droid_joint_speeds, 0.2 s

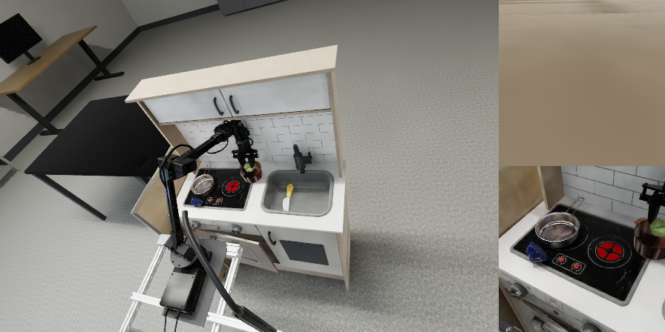R joints -17 30 -13 -2 86 -15, 353 -119 81, -25 0 -97, -5 -100 1, 28. Camera -218 -495 766, 58 38 -72, 22 -92 -32

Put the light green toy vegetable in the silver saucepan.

[0.16, -0.17, 0.26, 0.01, -0.07, 0.08, 1.00]
